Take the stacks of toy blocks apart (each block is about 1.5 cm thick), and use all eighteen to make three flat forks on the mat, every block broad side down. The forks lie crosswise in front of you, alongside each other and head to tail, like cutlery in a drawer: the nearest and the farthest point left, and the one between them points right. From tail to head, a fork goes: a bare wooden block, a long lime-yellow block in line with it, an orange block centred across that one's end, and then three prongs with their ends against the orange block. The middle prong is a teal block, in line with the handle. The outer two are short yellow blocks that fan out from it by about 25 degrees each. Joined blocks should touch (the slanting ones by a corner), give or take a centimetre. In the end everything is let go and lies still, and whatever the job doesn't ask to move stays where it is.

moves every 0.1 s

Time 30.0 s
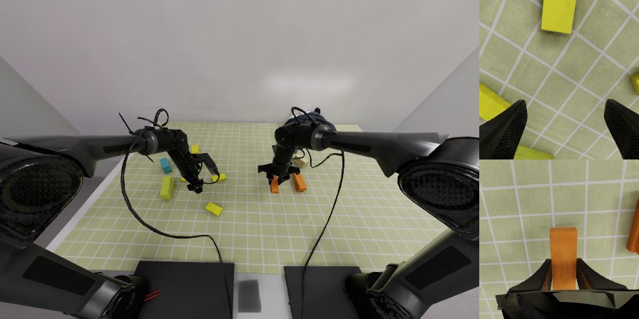C546 R537611326499600500600501494028 L460613326506600500550497413075

R465500492 L477499525500523497500
R466501492 L477500524501523496500
R469501492500500501490 L478500522501521496500
R479500495 L485499514500515497500
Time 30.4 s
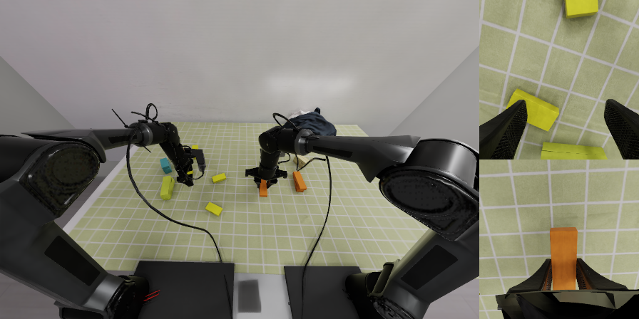C546 R526612323499600500600501495028 L452614335509600500526497404075

R482500496 L488499511500515497500
R482500497500500500490 L490499510500515497500
R486500498 L492499508500513497500
R487500497 L493500507500515496500
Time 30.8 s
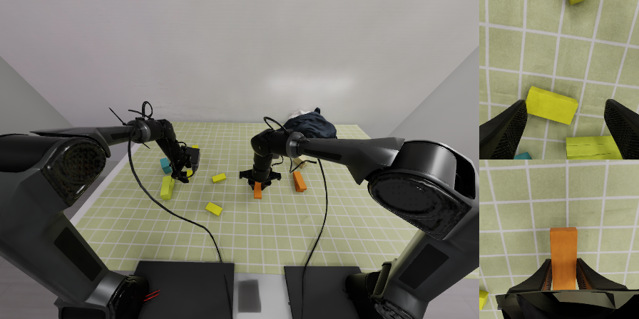C546 R521614322499600500600501496028 L448614338511599499510498401075

R489499498500499500490 L494500506500516496500
R491498499 L495499505500514496500
R491498499 L496499504500513497500
R491499499 L496499504501514497500
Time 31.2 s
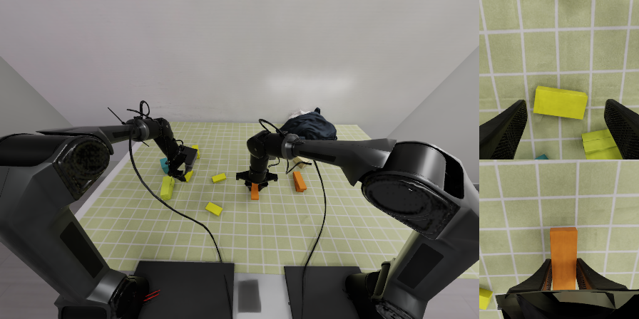C546 R519614322499600500600501497028 L446614341513599498493499400075

R493499499 L497499503500511497500
R493499499 L497499503500510497500
R493499499 L496499504500509497500
R494498500 L497499502500506497500
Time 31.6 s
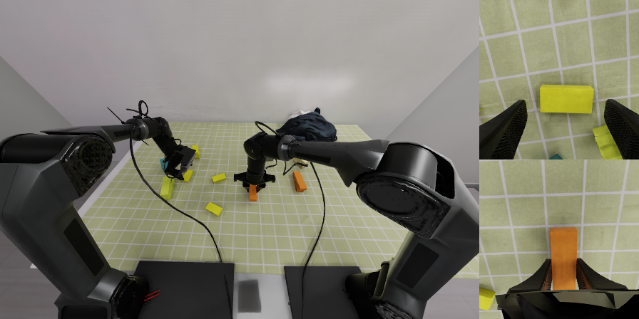C546 R517615321499600500600501497028 L445615342514599498480501402075

R496498500 L498498501499503497500
R497497501 L500498499
R498496502 L501498499
R498496502 L501498499
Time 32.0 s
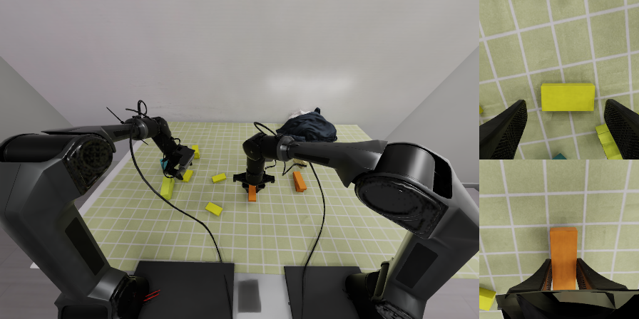C546 R516616321499600500600501497028 L444615343515599497478501402075

R498496501 L501498499
R499497501 L500499499
L500499499
hold
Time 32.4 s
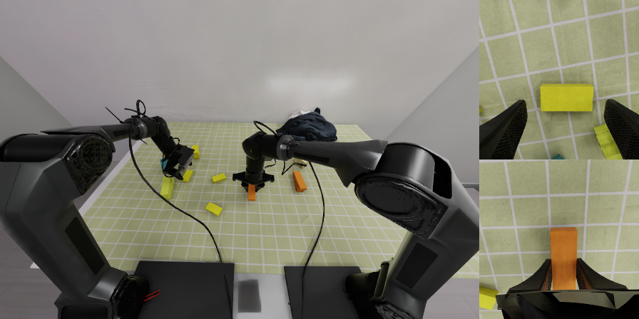C546 R516615321499600500600501496028 L444615342517599497479500402075

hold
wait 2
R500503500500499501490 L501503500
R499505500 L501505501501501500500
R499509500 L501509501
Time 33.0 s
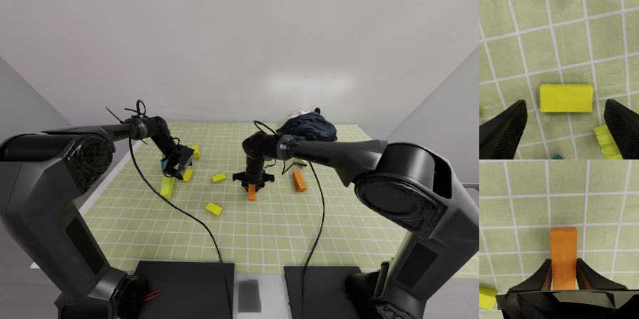C546 R516615321499600500600501496028 L445615342517598496478500402075

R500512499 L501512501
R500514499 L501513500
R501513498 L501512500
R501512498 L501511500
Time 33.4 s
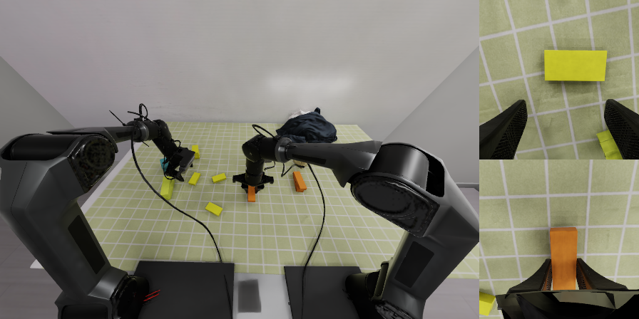C546 R516618321499600500600501497028 L444618343517598496478500402075

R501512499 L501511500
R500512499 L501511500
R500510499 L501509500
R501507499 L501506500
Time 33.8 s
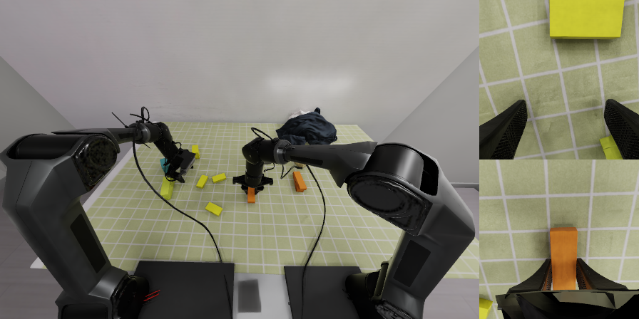C546 R516620321499600500600501497028 L444620343517598497478500402075

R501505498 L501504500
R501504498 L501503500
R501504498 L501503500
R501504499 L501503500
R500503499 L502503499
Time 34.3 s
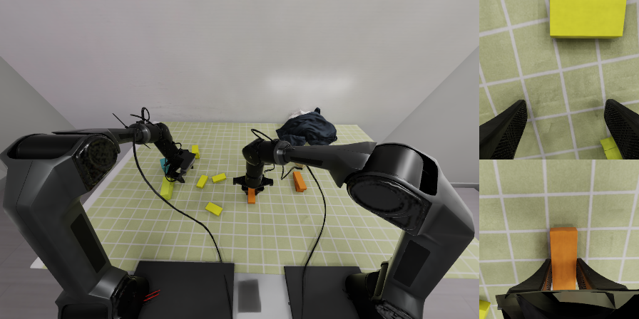C546 R516621321499600500600501497028 L444621343517598497478501402075

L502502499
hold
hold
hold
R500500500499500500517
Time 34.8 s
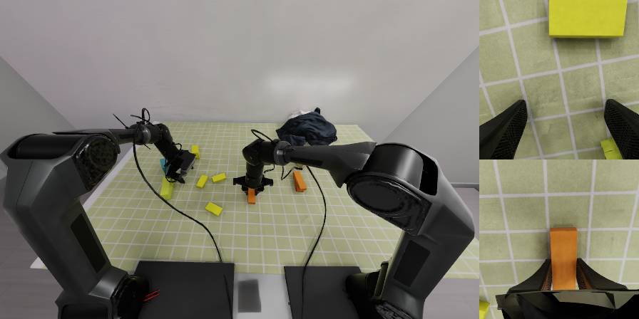C546 R516621321499600500600501497029 L444621342517599497478501402075

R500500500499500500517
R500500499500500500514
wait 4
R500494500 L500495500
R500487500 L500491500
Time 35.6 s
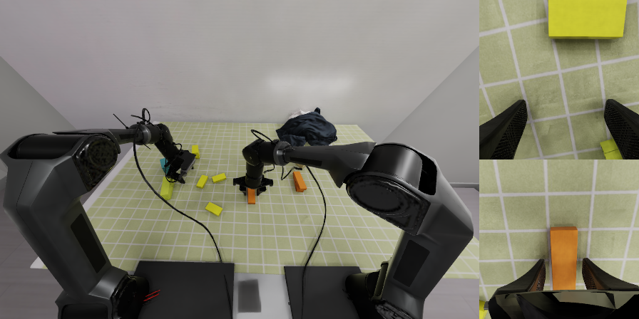C546 R516621321499600500600501498044 L445621342517599497478501402075

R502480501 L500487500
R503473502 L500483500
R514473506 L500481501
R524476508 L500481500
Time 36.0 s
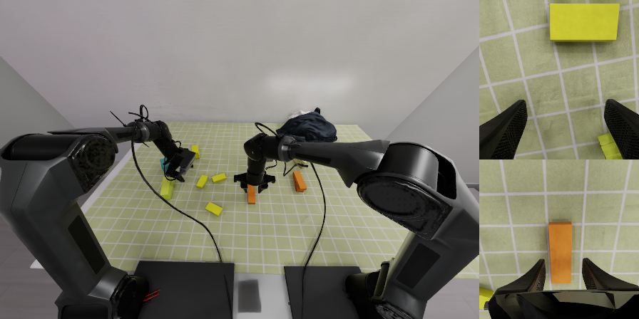C546 R518615321499600500600501498044 L445618342517598497478501402075

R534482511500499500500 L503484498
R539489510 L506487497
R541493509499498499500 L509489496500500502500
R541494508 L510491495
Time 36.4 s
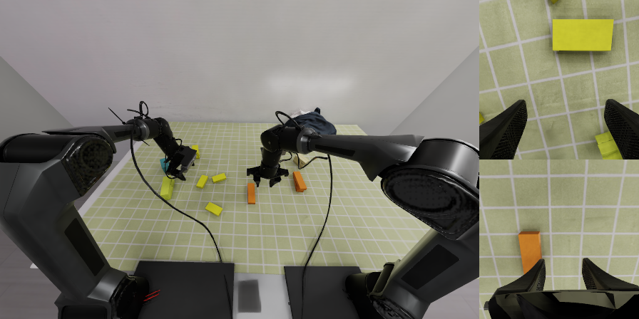C546 R530611325499600500600501499044 L448615342517598498478502402075

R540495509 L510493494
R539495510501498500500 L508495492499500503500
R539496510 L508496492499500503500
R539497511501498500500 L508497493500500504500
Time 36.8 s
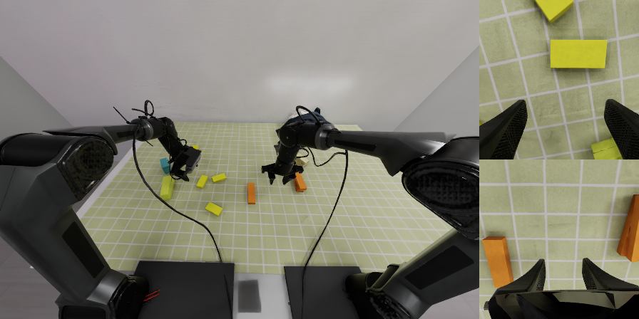C546 R543610327500600499600500500044 L452614340516599497478501402075

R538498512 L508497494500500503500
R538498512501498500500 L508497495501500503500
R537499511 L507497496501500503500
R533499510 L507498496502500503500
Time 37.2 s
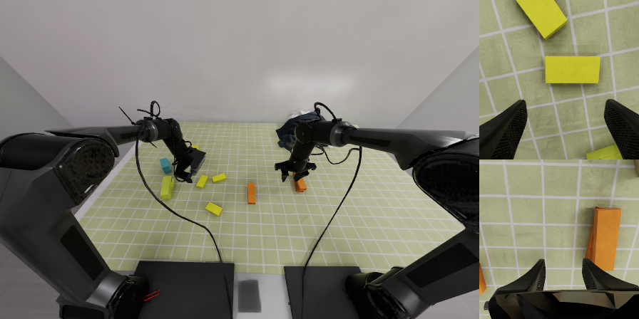C546 R556611331500600499600500501044 L456614338514599496478500403075

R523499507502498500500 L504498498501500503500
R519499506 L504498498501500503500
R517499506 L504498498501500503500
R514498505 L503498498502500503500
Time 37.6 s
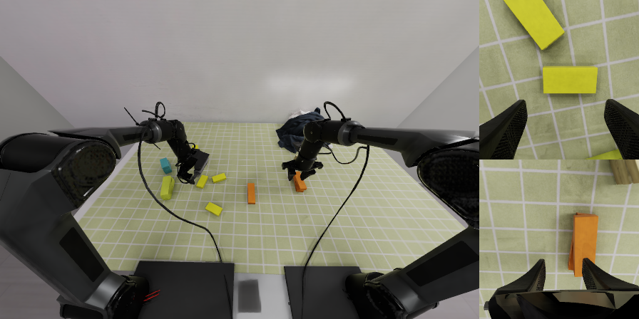C546 R562611332500600499600500502044 L458614337513599496477499403075

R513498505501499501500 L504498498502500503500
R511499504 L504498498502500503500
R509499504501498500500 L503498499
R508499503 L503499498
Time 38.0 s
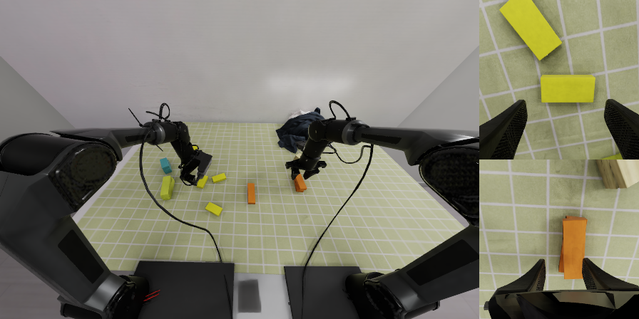C546 R565611333500600499600500504044 L461615336511599497477500403075

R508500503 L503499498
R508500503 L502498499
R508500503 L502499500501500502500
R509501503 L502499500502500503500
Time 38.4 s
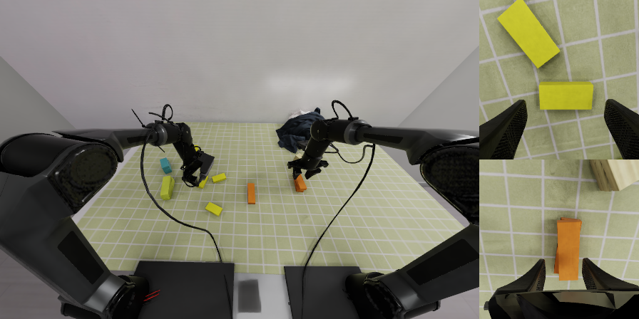C546 R568611334500600500600500504044 L463615335511599497477499403075

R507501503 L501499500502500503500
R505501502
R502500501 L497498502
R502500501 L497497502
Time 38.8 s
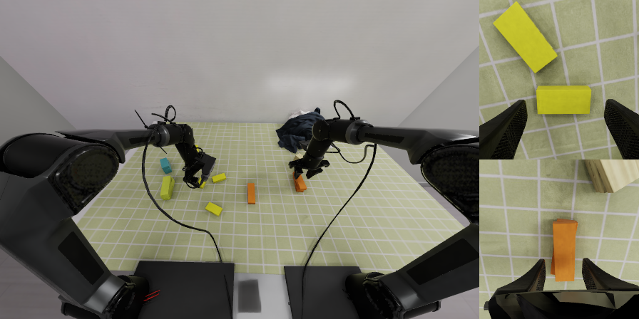C546 R569611334500600500600500504044 L463616334509600497477499403075

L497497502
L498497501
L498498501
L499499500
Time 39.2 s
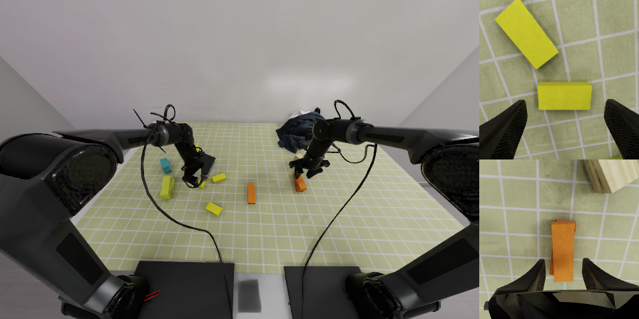C546 R569611334500600500600500504044 L463615334508600498477500403075

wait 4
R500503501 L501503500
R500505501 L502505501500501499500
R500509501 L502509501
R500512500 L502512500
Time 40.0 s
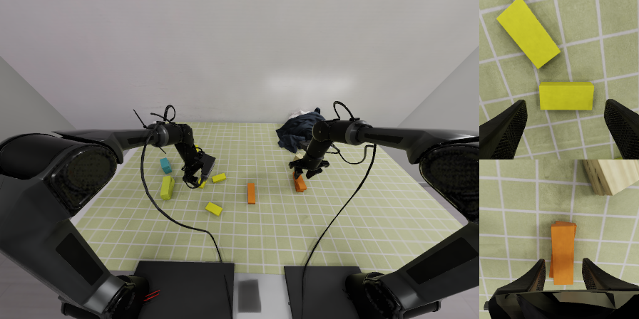C546 R569612335500600501600500505044 L463615335508600499477501403075

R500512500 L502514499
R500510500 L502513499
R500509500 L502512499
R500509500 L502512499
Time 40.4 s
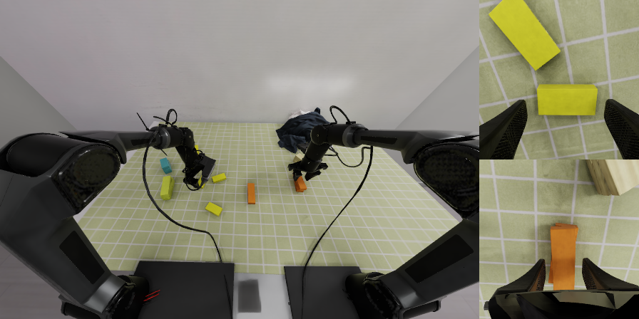C546 R569616335500600501600500505044 L462618335508600499477501403075

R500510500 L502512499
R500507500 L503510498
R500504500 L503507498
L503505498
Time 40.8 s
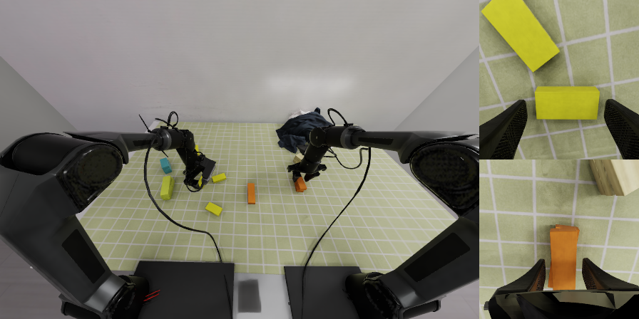C546 R569617335500600501600500505044 L462620335508600499477501403075

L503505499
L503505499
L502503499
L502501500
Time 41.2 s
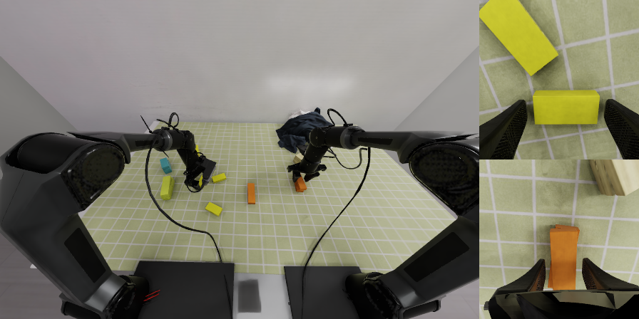C546 R569618335500600500600500505044 L463621334509600498477500403075

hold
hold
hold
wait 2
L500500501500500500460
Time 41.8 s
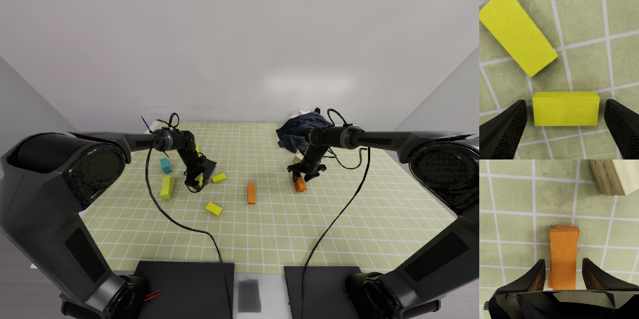C546 R569618335500600500600500505044 L463621334509600498477500403067

L500500501500500500460
L500499501500500500460
L500499501500500500460
L500500500500500500460
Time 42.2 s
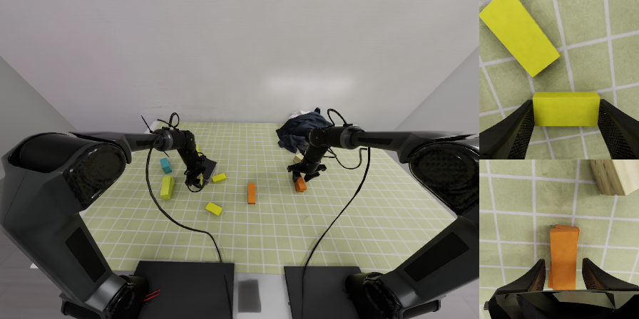C546 R569618335500600500600500505044 L463621335509600498477500403058

L500500500500500500460
L500494500
L500488500
L502483503500495500490
L503480504499490501490
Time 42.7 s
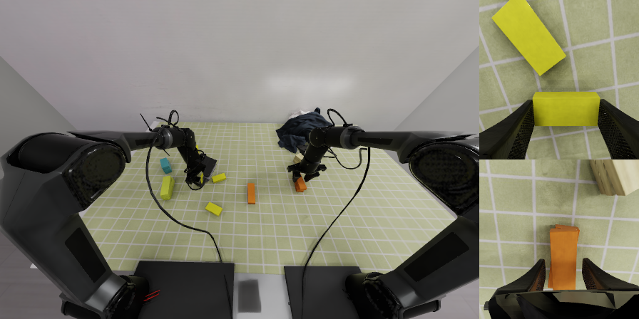C546 R569618335500600500600500505044 L464619336509600499479501402058

L506481508499483501490
L508484510499479501490
L508488512499477501490
L508493513498476502490
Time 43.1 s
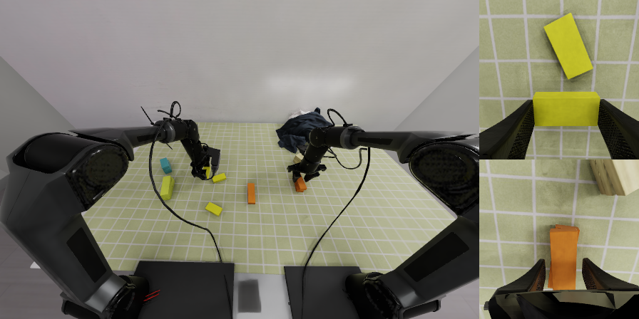C546 R569618335500600500600500505044 L468614341510599502501502400058

L508496513497476502490
L508497514497476502490
L508497514498476501490
L507497514498476501490
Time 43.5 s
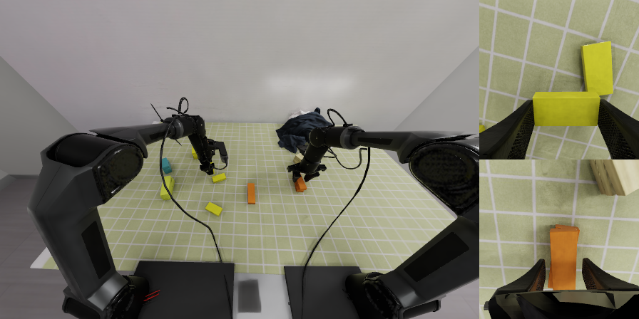C546 R569618335500600500600500505044 L472613347509600504528501404058

L508498514499476501490
L508498515498476501490
L508499515498476501490
L508499515498476501490
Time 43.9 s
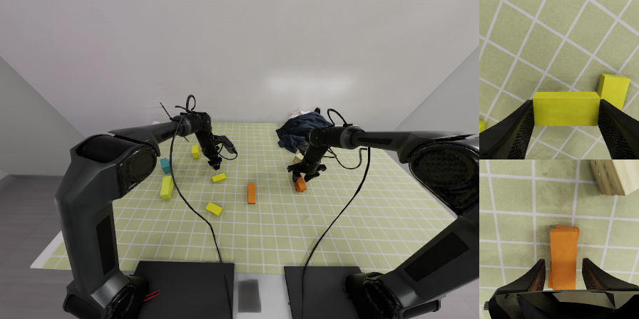C546 R569618335500600500600500505044 L476613353508600505552500415058

L507500514500476501490
L507500513501478500490
L504499510502483500490
L503499509501483500490
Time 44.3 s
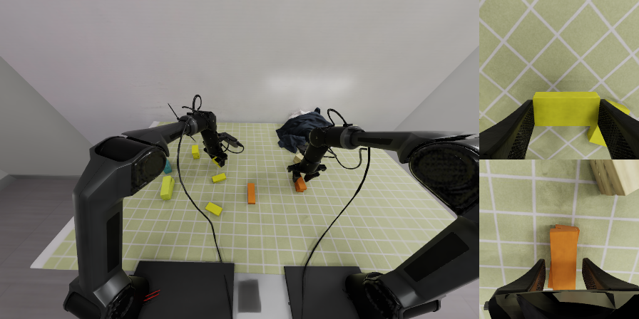C546 R569618335500600500600500505044 L480613356508599507570500429058

L502499508501482500490
L501499507501485500490
L500500507500485500490
L501499508501484500490
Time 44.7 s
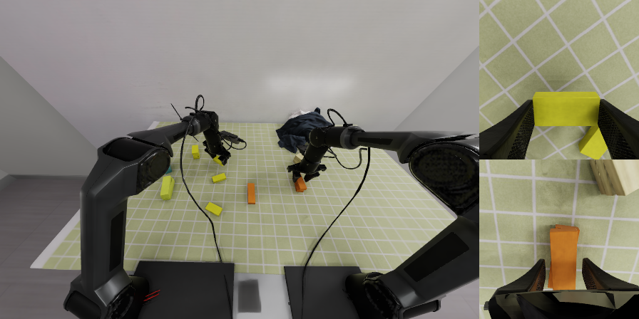C546 R569618335500600500600500505044 L481614359508599509582499442058

L500499506500487501490
L500499505500488501490
L500500505500489501490
L499500504500492501490
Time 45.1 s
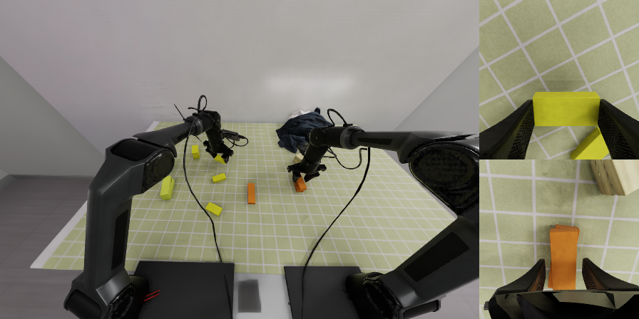C546 R569618335500600500600500505044 L483614361507599511589499453058

L498499502500496502490
L497498500
L496498499
L496498499
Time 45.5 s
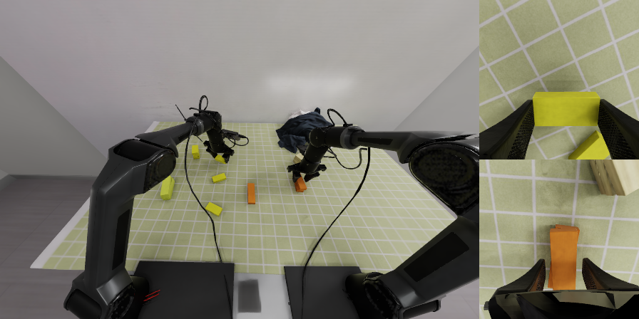C546 R569618335500600500600500505044 L483614362507599511589499455058

L496498499
L497498499
L498498500
L499498500
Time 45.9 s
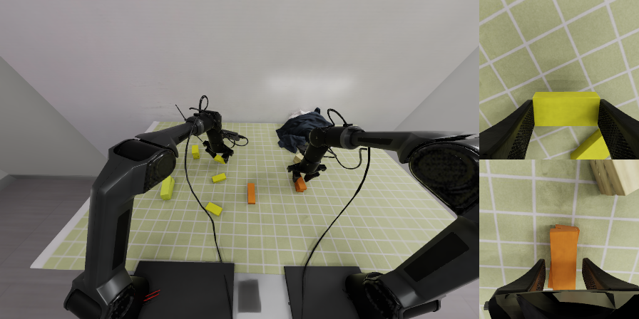C546 R569618335500600500600500505044 L482614361505599511590500456058

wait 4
L501501501
L503504502
L502508502
L502512501499500500490
L500514500
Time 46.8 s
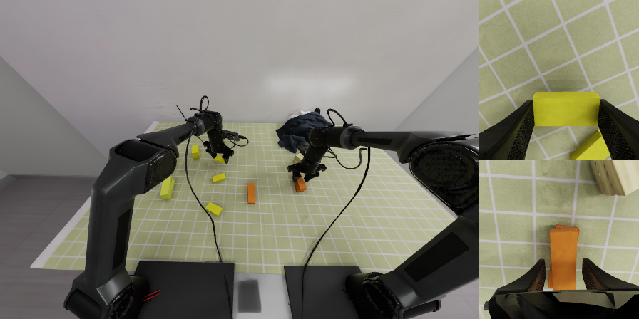C546 R569618335500600500600500505044 L482615361505599510590500456058

L500515501
L501515501499500500490
L500516501
L500516500498500501490
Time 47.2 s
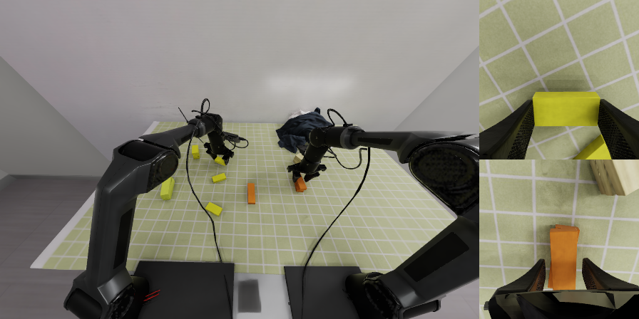C546 R569618335500600500600500505044 L482618361505599509590500456058

L500513500
L501510500
L501507501
L500505501
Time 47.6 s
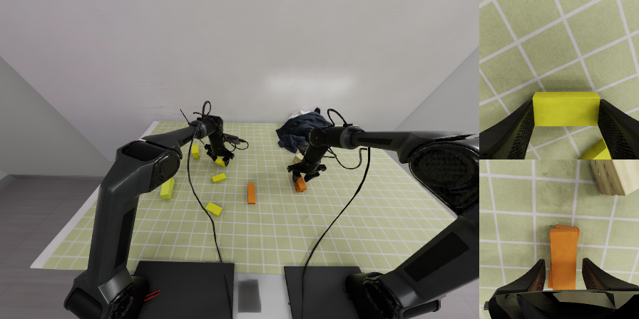C546 R569618335500600500600500505044 L482620361504600508590500456058

L500505501
L500505501
L500504501
L500503501
hold
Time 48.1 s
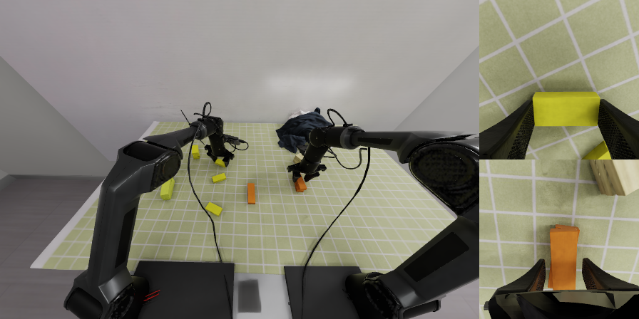C546 R569618335500600500600500505044 L482621361504600508590500456058

hold
hold
hold
hold
R499500500500500501460 L500501500500500500517
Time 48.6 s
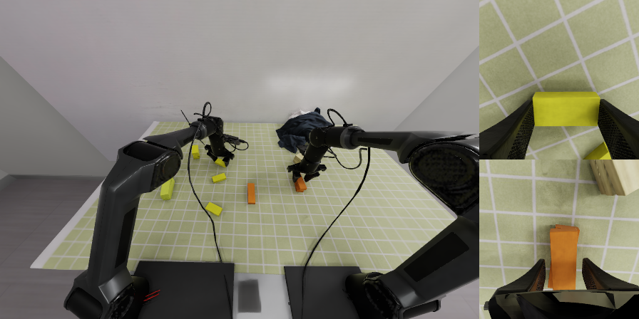C546 R569618335500600500600500505037 L482621361504600508590500456059

R499500500500500501460 L500500500500500500517
R500500500500500501471 L500500500500500500514
R500500500500499500473
R501500500500499500473
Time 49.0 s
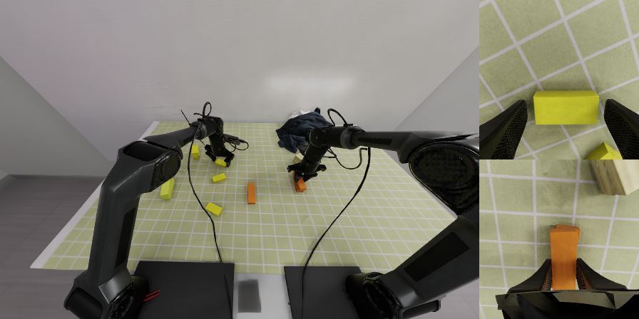C546 R569618335499600500600501504028 L482621361504600508590500456074

R501500500500499500473
hold
R500494500 L500494500501500499500
R500488500 L500489500503500499500
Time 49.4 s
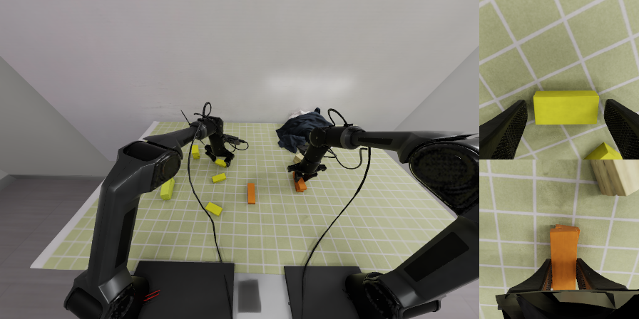C546 R569618335499600500600501505028 L482621361504600508590500456074

R493486496 L499480499504500498500
R486484493 L499472500505500498500
R476485489501501500490 L493472496504499498500
R468488485 L486475491502497499500
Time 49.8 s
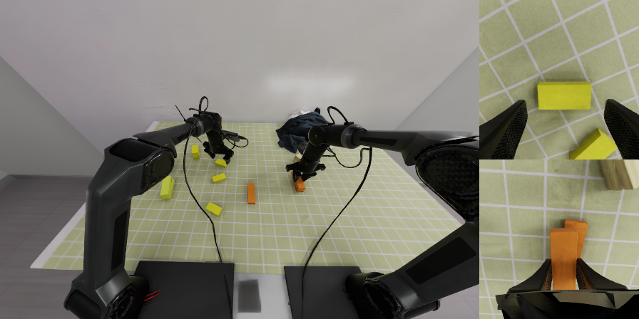C546 R565615333499600501600501505028 L482614360505599512590500456074

R464491480500502501490 L479482486499494500500
R463493477 L475485485497492500500
R463494476 L473488484497490500500
R463494477 L472490483497490499500
